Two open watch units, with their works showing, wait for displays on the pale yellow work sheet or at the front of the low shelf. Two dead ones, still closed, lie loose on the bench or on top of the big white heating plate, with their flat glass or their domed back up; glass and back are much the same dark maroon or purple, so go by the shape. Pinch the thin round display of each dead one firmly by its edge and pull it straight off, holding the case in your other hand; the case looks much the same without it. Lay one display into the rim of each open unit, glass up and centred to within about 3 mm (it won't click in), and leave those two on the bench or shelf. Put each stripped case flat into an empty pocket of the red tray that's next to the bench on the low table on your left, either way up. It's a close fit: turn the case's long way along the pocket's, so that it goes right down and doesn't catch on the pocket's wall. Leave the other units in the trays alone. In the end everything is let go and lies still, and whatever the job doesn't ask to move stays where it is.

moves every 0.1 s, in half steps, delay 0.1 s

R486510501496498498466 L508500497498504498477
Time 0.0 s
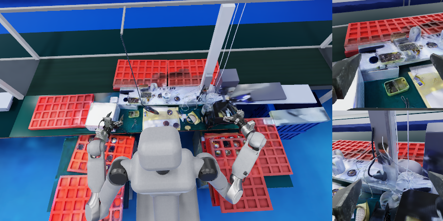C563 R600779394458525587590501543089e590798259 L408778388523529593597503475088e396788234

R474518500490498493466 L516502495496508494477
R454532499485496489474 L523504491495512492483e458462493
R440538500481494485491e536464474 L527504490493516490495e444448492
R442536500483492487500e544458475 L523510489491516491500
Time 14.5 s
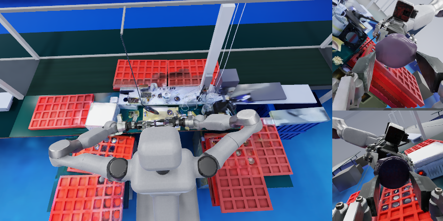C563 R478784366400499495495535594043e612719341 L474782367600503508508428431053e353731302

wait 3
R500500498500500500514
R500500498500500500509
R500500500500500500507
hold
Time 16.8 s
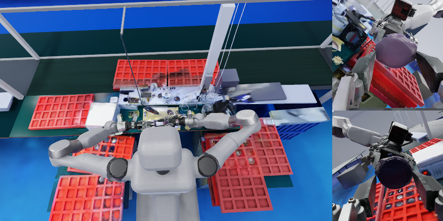C563 R478784366400497491490535593046e611722342 L474782367600503508508428431053e353731302

R500500500500500500483
R500500500500500500487
R500500500500500500487
R500500498500500500487
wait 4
R502500500 L498500500
hold
R512500501 L486500499
R522500501 L476500496
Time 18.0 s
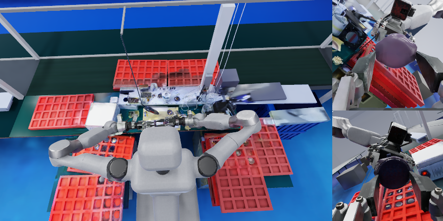C563 R479783366401497490490535593043e613722340 L473782367600503508508428431053e353731301

R533506516501500492490e522504471 L460514497504502506490e498480494
R540512529503500486490e522498471 L456526491505508512490e498480496
R539512549507500482490 L452544491511512521490
R534518556508498474490 L454554491512514525490
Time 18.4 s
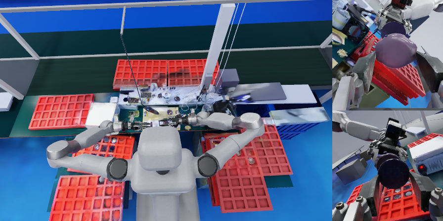C563 R486786369401506489491535593043e615721337 L465788365599512503510433427053e353729300

R523510544507498482490 L470534496507508516490
R519510541507498482490 L472534496509508517490
R523524548506496472490 L463552486512514525490
R517514543505496480490 L470538492509510519490
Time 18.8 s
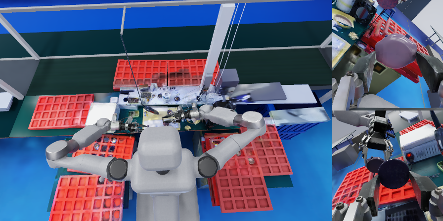C563 R492790379403523488496532595043e615717337 L458797363596528496514441421053e353728299

R517512543507496480490 L470536494509510517490
R523524550508494472490 L463552486511514523490
R515512543507496478490 L472538492507510518490
R515514543507496478490 L472538492509512519490
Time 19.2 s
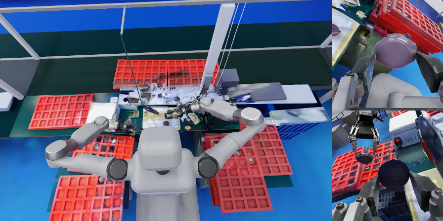C563 R496793387408537487497528596043e611711340 L452806361591541491515447416053e353727299

R525524550506496472490 L465552488512516525490
R517514543505496478490 L472536492509510519490
R517514543507496478490 L475536490509510519490
R523524550508496472490 L465552486511514523490
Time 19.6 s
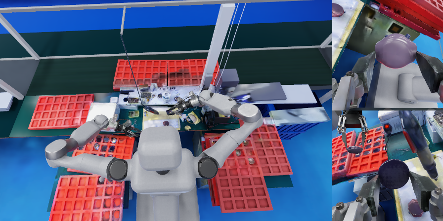C563 R501797395416552486499525597043e606707344 L445815359582556487515457411053e353726300

R515514543505496480490 L475536488507510516490
R517514543505496478490 L475538488509512519490
R527524552508496470490 L467550486512516525490
R515512543507496478490e471488522 L477536486507512516490
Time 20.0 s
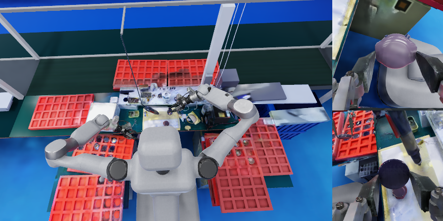C563 R507801405427567487501521598043e600703349 L437825357570570484512467407053e353725300

R515512541505496480490e468492524 L477536486507512516490
R521520549506496474490 L465552486510514525490
R513516541505496478490 L479536487507510516490
R515514543505496478490 L479536485509512517490
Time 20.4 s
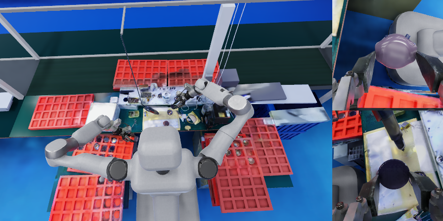C563 R511804413438577487502517598042e593701353 L432833355559579484509473404053e353725301

R525522552508494472490 L467550486512516525490
R515514543507496478490 L479536485507512516490
R515516541505496478490 L479536485507512516490
R527522550506494472490 L465552484510516525490
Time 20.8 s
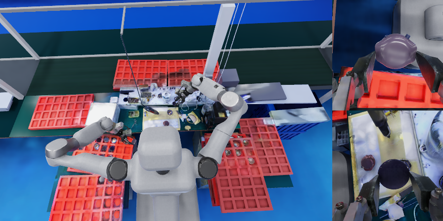C563 R516808421452587489502513599042e584699358 L425842353544589486504483402053e353725301

R515516541505496478490 L479538481507512518490
R515518543505498478490 L481538481507512516490
R525524552506496472490 L467552484511516523490
R515516539505496478490 L477540480507512518490
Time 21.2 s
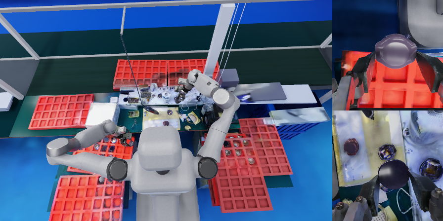C563 R521811431468594492501509600042e575699362 L418852351527596490496491400053e354725303

R515516541505496478490 L479538479507510518490
R523520546506496474490 L471546482509514521490
R513516539505496478490e459520519 L479540479505512516490e508498527
R510514531505496484490e471522514 L483532483505510514490
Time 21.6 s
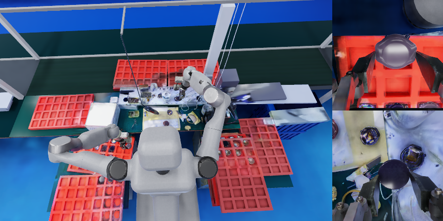C563 R526814438484599495500506600042e565701366 L412860349514599494490496401053e355726307

R502510528505496488490 L481528487505510514490
R500508524503496488490 L487526485503508510490
R503508520503498490490 L489522487501506508490
R503508516503498490490 L491516489501504508490
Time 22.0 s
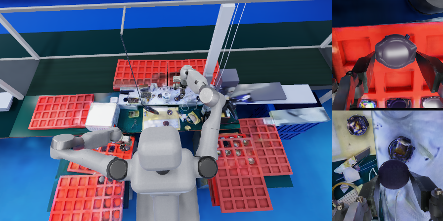C563 R528816443491600496499503600042e561704368 L409865347505600498484499401053e356726310

R501504510503498492490 L494512494502504506490
R497504510502498494490e496514504 L497510492502504504490
R501504512502498494490e498518506 L495512492502504504490
R493504510500500498490 L495512490502504504490
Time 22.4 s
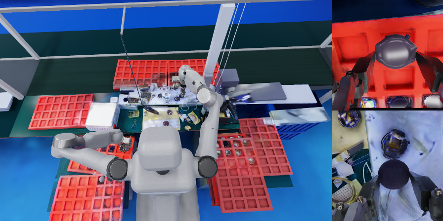C563 R529817445496600498497502600042e558706369 L407867347501600500482500402053e357727312

R503502514500500496490 L495512492502504506490
R497502510 L497508492
R494502504 L502504494
R494500502 L502502496
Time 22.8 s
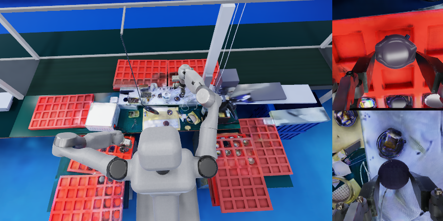C563 R530818447498600498498502600042e557708370 L406869346498600501481501402053e357727313

R494500502
R494500502
R496500500
hold
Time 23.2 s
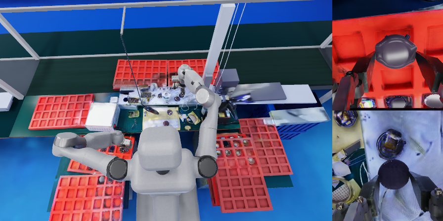C563 R530818447498600498498502600042e557708370 L406869346498600501481500402053e357728313

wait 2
R484512501 L498510498
R472526500 L498522498500498498490
R478522497 L496516500
R480520497 L494514504
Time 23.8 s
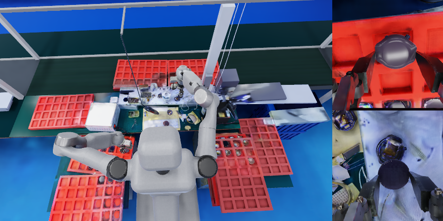C563 R526821446499600498497502600042e555710371 L406872345499600500481500402053e357729314

R480520501 L498516504
R476524498e504526504 L498516502
R482520499e508524503 L498512502e507498518
R482516497 L496510504e509494519
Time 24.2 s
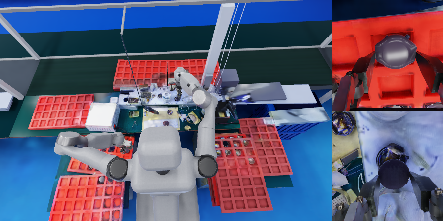C563 R522825446499600498496502600042e553714371 L407875345499600501481500402053e358730316

R496512502502502502490 L494508502
R496510504 L494506502
R498512498 L496508502
R500514500 L498510502
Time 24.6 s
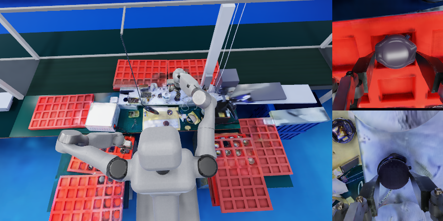C563 R521827447498600499497501600042e553716372 L406876345499600501481501402053e359730319

R500512500 L498508502
R500506502e510516501 L498502504e505494512
Re510512501 L498500504e505492510
L498500504
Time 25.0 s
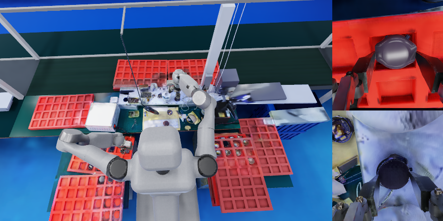C563 R520829446498600499496501600042e554717372 L406877345499600501481500402053e360730320

R508500501
R508500501
R506500500
hold
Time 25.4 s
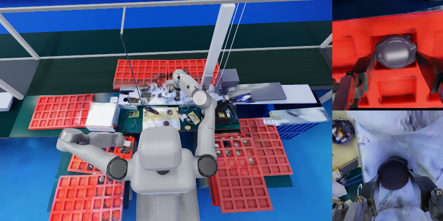C563 R521829447498600499497501600042e554718372 L406877346499600501481500402053e360729320

hold
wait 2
R500500500500500500514 L500500500500498500514
R500500500500500500511 L500500500500498500511
R500500500500500500508 L500500500500500500509
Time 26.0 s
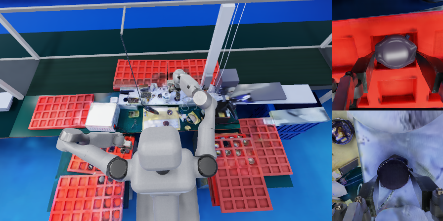C563 R521829447498600499497501600051e555718372 L406877346499600501482500402061e360729320

hold
hold
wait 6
R502490500 L498492500
R502478500 L498482500
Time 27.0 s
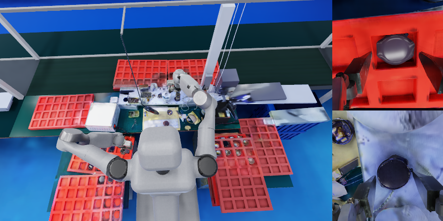C563 R521829446498600498497501600052e555717372 L406877346499600501482500402063e360729320

R500464496500504502500 L502468500
R497456490502508502500 L504460498
R492472469502520504500 L504466498
R485488451504528506500 L502474498
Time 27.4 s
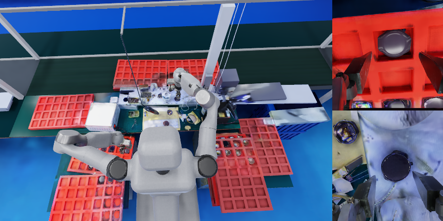C563 R520822444496600500506500600052e560712370 L406870346499600501482501402063e358726316

R484504435504532506500 L502486498
R481510429503534508500 L502494500
R479514424501534508500
R497516428504534502500e479412479
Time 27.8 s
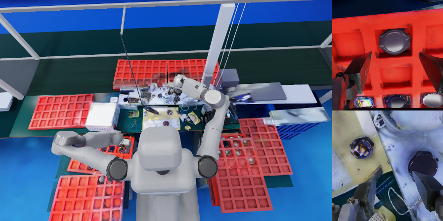C563 R515825430489599504534500594052e568704366 L406868346499600501482501402063e358724315

R504516432504534498500
R497516426504532500500 Le503492508
R489516427504534504500 Le505492510
R489518425502536506500e507474486
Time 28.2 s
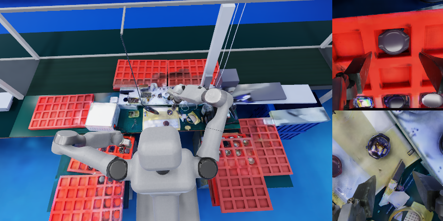C563 R514829417490599511558497581052e568694363 L406868346499600501482500402063e358724315

R476516434504534506500e484472493
R478518440504532502500
R461522445504534504500
R453522449504534504500
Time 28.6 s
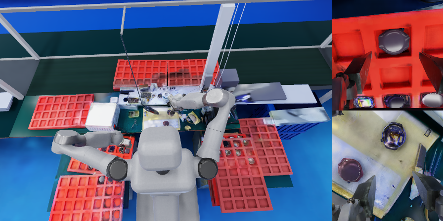C563 R508832406489598518579498561052e568693362 L406868346499600501482500402063e358724316

R449524449502532504500e475516514
R455522455502528504500
R466516466502518504500
R472512472502514504500e515540511
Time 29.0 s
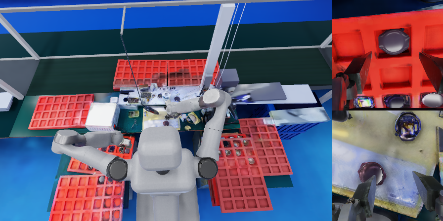C563 R500836399490597523591500542052e566697364 L406868346499600501482500402063e358723316

R475512476502514502500e523552512
R475512476498514504500 Le505492510
R479508481498512504500 Le505492510
R485506489502510502500e520540505
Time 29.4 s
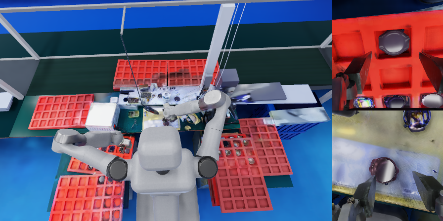C563 R496838396491597524594501533052e569704366 L406868346499600501482501402063e359723317

R487506489e526546504
R487506485498506504500
R489504489500508504500
R489506489500510502500e514536503
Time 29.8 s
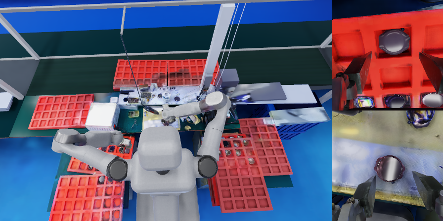C563 R494838394491596526596502529052e571710367 L406868346499600501482500402063e359723317

R493506490500506500500e518542501
R492504493
R496500498
hold
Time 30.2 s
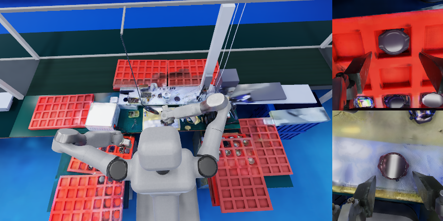C563 R493839393491596526596502526052e573715367 L406868346499600501482500402063e359722317

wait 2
R500514504
R500526506
R500526504500498500500e508534503
R498522502e510536501
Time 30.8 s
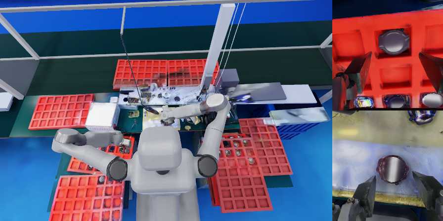C563 R493842394491596527596501527052e573717368 L406868346499600501482500402063e359722317

R498520502498498502500
R500518504
R500514504
R502514502e506524498
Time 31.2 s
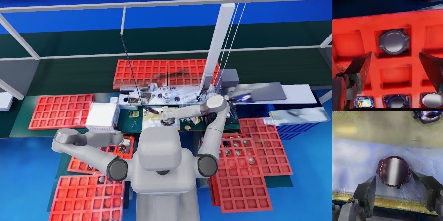C563 R493845395490596526596502527052e574722368 L406868346499600501482500402063e359722317

R500516502e506528498
R500516502498498500500
R500510502
R500504502
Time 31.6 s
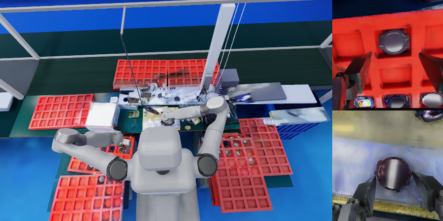C563 R493848395491596525596502529052e575725368 L406868346499600501482500402063e359722317

hold
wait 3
R498502498
R498502498500500500476
R498502500500500500476
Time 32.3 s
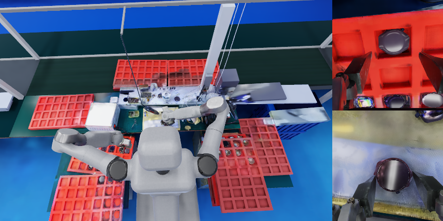C563 R493848395490596525596502529046e575725368 L406868346499600501482500402063e359722317

R498500500500500500483
R498500500500500500486
R498500500500500500486
R498500500500500500486
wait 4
R500490498 L506492502498496496500
R500480498 L512484503495494492500
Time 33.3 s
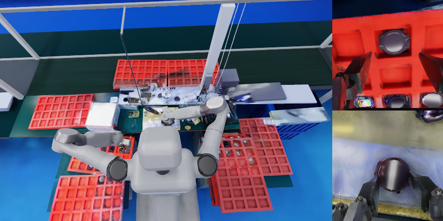C563 R493848395491596525596502528043e576725367 L407868345500600500483500402063e358722316

R496458498503498508490 L523464512491488485500
R494444498507496514490 L531450518487484479500
R496440494509492523490 L534442526486482475500
R491442487510490531490e591496452 L534440528484480475500
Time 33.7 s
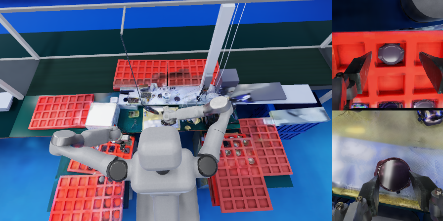C563 R490839393480594528594510533043e583722364 L414859346516598489492490401063e357720312

R495446484512492533490e596504444 L534440530486480475500
R493450478510490535490 L536440528486480475500
R496454476508490533490 L534440524484480475500
R501456480510492531490 L534440524484480475500
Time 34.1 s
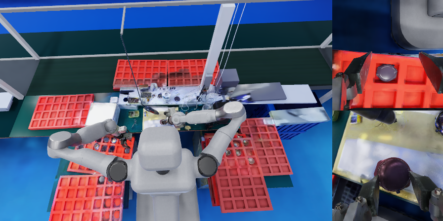C563 R487829389455584532585529543043e599722354 L423846350537591480503477403063e356719310

R497454482510492531490 L534440524484480475500
R499456478508492531490 L534442524484480475500
R499456480510490533490 L534442524484480475500
R499458480508490533490 L535442520484482475500
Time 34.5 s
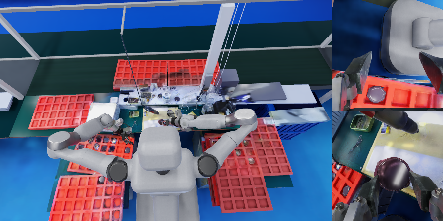C563 R484818385434567533572545553043e611724342 L432833354558578476512463408063e356719309

R501460482508492531490 L535442518484482475500
R499458484510492531490 L535444518482480475500
R499460480508492531490 L535444518482480475500
R499462480508492531490 L535444518482480473500
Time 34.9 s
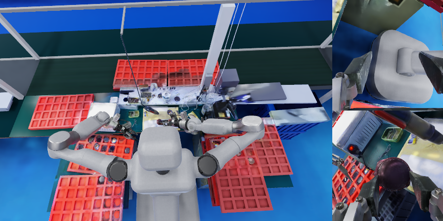C563 R482809380417547531555556562043e618727333 L440820357575562476515448416063e356720310

R501462482510492531490 L537442516482480473500
R501464482510492531490 L535444514482482475500
R501464480508492531490 L537442514482482475500
R501466480508492531490e498504502 L537444516482480475500
